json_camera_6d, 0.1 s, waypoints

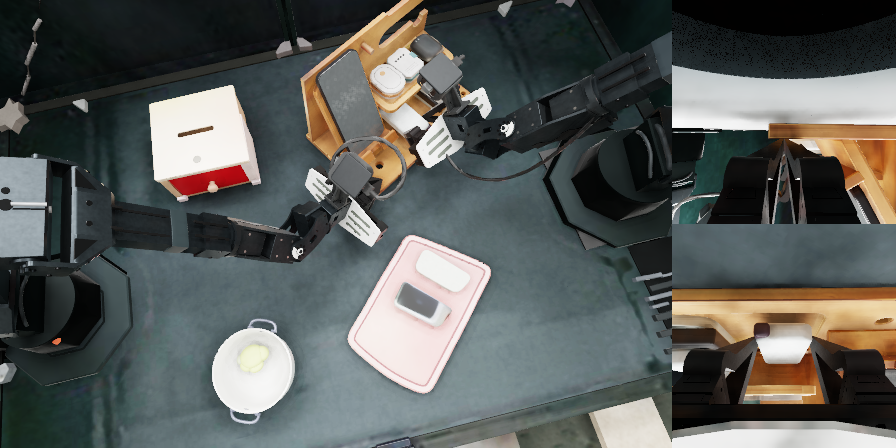R 141 -169 713, -46 -26 85, -73 66 -20, 46. L 70 -69 697, 67 -48 57, -70 -66 27, 0. Camera 665, -5 -32 -95
{"right": {"position": [0.141, -0.169, 0.713], "rotation": [0.507, 0.707, 0.493, -0.726, 0.659, -0.197], "gripper": 0.046}, "left": {"position": [0.070, -0.069, 0.697], "rotation": [-0.247, 0.576, 0.779, -0.702, -0.660, 0.265], "gripper": 0.000}}

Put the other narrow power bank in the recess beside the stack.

{"right": {"position": [0.135, -0.170, 0.716], "rotation": [0.500, 0.711, 0.496, -0.724, 0.657, -0.211], "gripper": 0.036}, "left": {"position": [0.061, -0.061, 0.720], "rotation": [-0.297, 0.596, 0.746, -0.708, -0.661, 0.247], "gripper": 0.000}}
